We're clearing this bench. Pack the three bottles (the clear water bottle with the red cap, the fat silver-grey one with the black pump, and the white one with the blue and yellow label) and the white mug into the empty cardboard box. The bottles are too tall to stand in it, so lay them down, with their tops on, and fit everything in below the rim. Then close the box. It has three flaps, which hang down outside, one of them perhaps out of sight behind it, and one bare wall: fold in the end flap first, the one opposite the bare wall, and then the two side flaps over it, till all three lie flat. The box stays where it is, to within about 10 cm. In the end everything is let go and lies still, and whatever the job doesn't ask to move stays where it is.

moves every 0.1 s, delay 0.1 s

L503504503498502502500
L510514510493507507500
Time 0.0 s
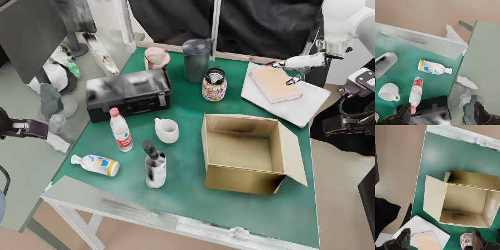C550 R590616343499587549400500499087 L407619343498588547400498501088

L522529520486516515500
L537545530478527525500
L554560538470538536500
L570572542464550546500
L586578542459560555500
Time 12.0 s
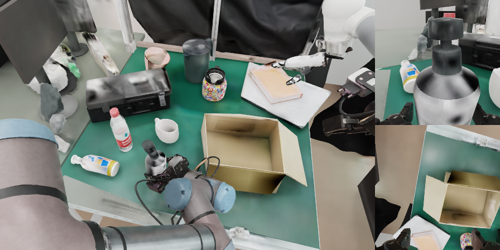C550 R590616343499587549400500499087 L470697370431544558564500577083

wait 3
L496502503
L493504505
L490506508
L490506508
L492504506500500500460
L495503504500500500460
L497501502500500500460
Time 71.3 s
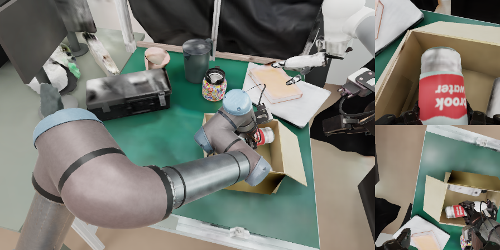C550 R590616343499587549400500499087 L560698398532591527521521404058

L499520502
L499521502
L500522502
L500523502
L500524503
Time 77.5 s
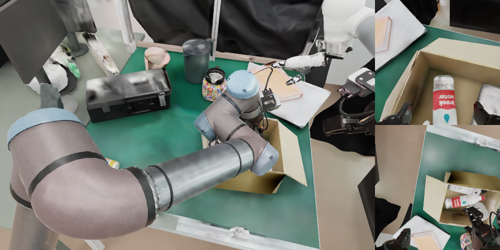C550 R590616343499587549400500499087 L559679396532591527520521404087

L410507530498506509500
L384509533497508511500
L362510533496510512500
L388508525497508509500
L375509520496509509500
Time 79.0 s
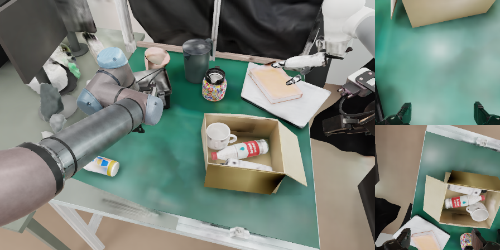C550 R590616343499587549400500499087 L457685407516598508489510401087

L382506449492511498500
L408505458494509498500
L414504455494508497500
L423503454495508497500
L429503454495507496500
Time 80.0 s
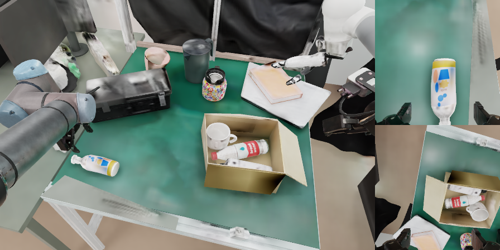C550 R590616343499587549400500499087 L409687386520598495474500404087

L496501495
L498501497
L499501498
hold
hold
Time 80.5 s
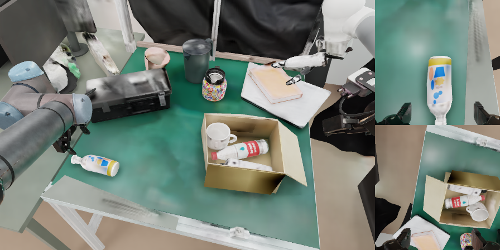C550 R590616343499587549400500499087 L407687384520598494473500404087

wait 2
L502505501500500500494
L503511501500500500494
L505517501500500500494
L506521500
L506522500
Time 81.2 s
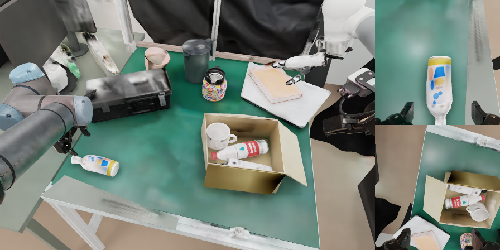C550 R590616343499587549400500499087 L407689384520598494473500404082

L506521500
L506519500500501500500
L505518500
L505516500
L504515500
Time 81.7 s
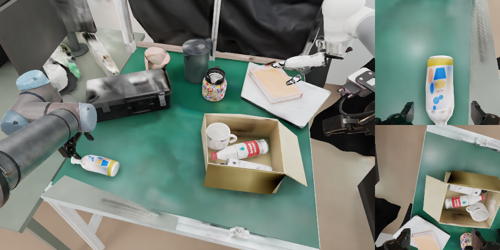C550 R590616343499587549400500499087 L409694384520598494473500404081

L504514500
L504513500
L504512500
L503511500
L503510500
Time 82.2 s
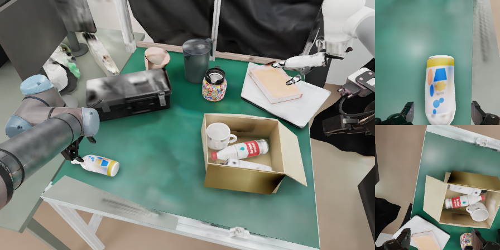C550 R590616343499587549400500499087 L410698384520598494472500404081

L503509500
L503508500
L502507501
L502507501
L502506501
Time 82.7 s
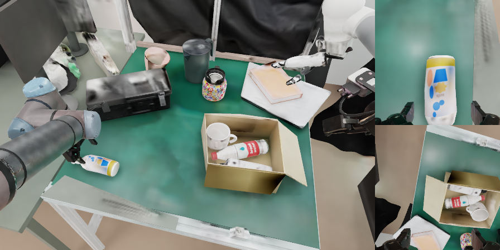C550 R590616343499587549400500499087 L411700384520598494472500404081

L502506500
L502506500
L502506500500501500500
L502505500
L502505500
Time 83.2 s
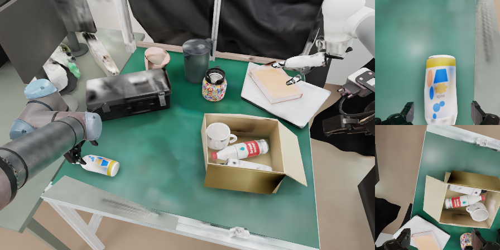C550 R590616343499587549400500499087 L411702384520598494472500404081

L502505500
L502505500
L502506501
L502506501
L502505501
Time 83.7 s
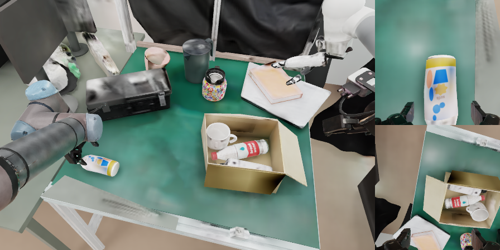C550 R590616343499587549400500499087 L411703384520598494472500404081

L501504500
L501503500
L501502500
hold
hold
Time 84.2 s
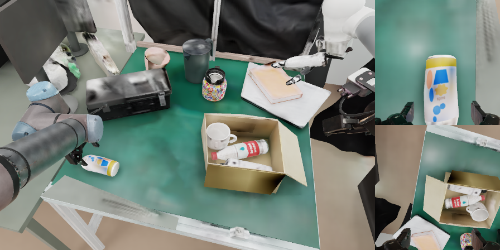C550 R590616343499587549400500499087 L411704384520598494472500404081

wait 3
L501505500
L502511500
L503517499
L504521499
L504523499
L504518499
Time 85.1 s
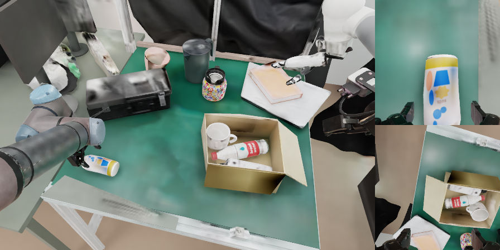C550 R590616343499587549400500499087 L412708383520598494471500404081

L504518499
L504518499
L504520499
L505522499
L505523499
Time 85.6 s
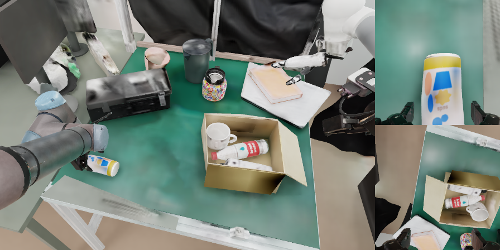C550 R590616343499587549400500499087 L414714383520598494471500404081

L504518499
L502512500500500500460
L501507500500500500460
L501503500500500500460
hold
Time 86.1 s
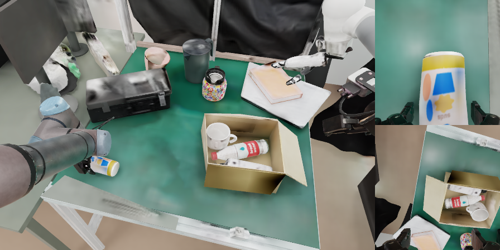C550 R590616343499587549400500499087 L415718383520598494471500404074

L500501500500500500460
L500501500500500500460
L500501499500500500460
L500500499500500500460
hold
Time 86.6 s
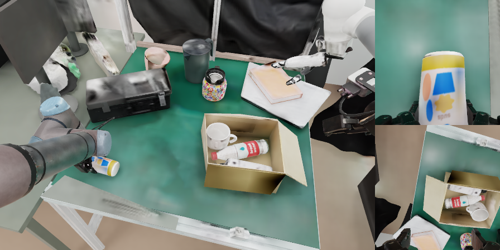C550 R590616343499587549400500499087 L415718383520598494472500404065

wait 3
L500494499
L500488499
L500482499
L500477501
L500479502
L500478502
L499477501
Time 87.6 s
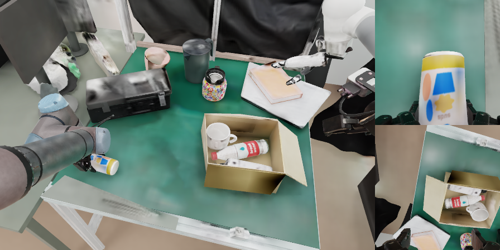C550 R590616343499587549400500499087 L415714383520598494472500404065

L499475501
L499473501
L499477501
L499483501
L499488501
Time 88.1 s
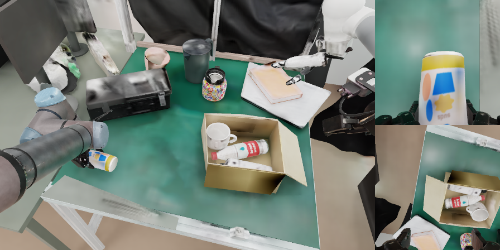C550 R590616343499587549400500499087 L415708382520598494472500404065

L499492502
L499495502
L499496501
L499498501
hold
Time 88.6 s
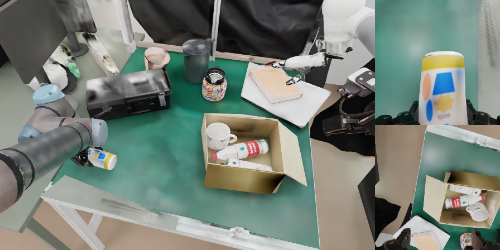C550 R590616343499587549400500499087 L415706383520598494471500404065

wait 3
L505500503
L516495512499499500490
L535488525499498500490
L559480539498496500490
L586472551498494500490
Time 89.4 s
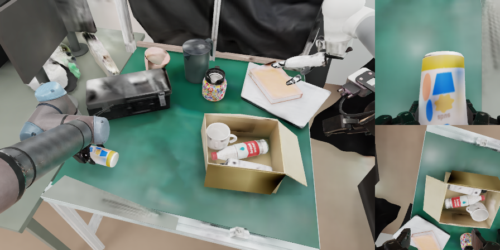C550 R590616343499587549400500499087 L419704387520598494473500404065

L613463558497492501490
L595470546498493501490
L614464545497492501490
L634459540497492500490
L611466530497493500490
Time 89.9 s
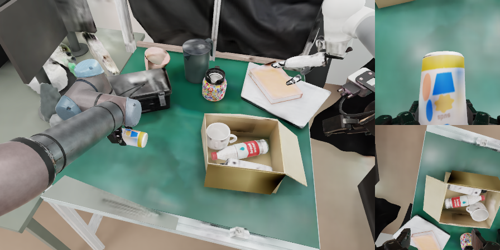C550 R590616343499587549400500499087 L450693401520598494480498402065

L634460525497492500490
L601471515497494500490
L625463509497493500490
L646457500496492500490
L621465497497493500490
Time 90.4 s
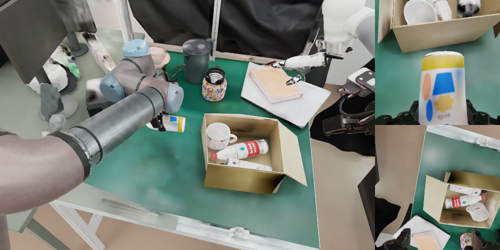C550 R590616343499587549400500499087 L483683407520598493487495401065

L638459486496492500490
L601471486497494500490
L616466476496494500490
L624463466496493500490
L600471470497495500490
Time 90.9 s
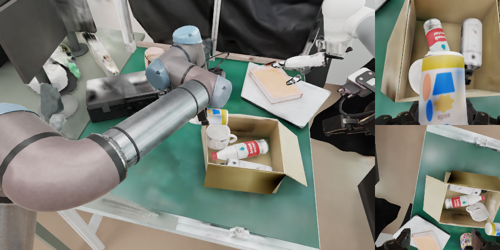C550 R590616343499587549400500499087 L520671403521597491494492400065

L603470463496494500490
L596472460496494500490
L588474459497495500490
L571479465497496501490
L548487475498497501490
